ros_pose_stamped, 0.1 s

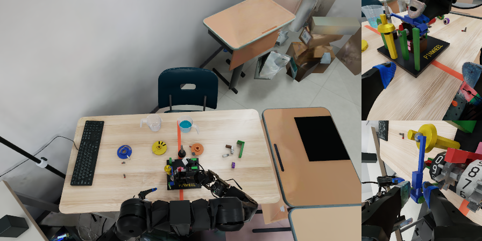R 217 36 123, 17 79 -59, 22 -61 -76, 16. L 135 97 92, 63 -77 -14, -77 -63 1, 91. Camera -87 -10 1242, 50 0 -87, -3 -100 -2
right_pose: {position: {x: 0.2175, y: 0.0359, z: 0.1231}, orientation: {x: -0.889, y: -0.060, z: -0.126, w: 0.437}}
right_gripper: {position: 0.0164}
left_pose: {position: {x: 0.1345, y: 0.0971, z: 0.0925}, orientation: {x: 0.682, y: -0.320, z: 0.592, w: 0.285}}
left_gripper: {position: 0.0910}

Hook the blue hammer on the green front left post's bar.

right_pose: {position: {x: 0.2162, y: 0.0352, z: 0.1222}, orientation: {x: -0.892, y: -0.032, z: -0.114, w: 0.437}}
right_gripper: {position: 0.0160}
left_pose: {position: {x: 0.1345, y: 0.0973, z: 0.0923}, orientation: {x: 0.683, y: -0.320, z: 0.592, w: 0.285}}
left_gripper: {position: 0.0914}
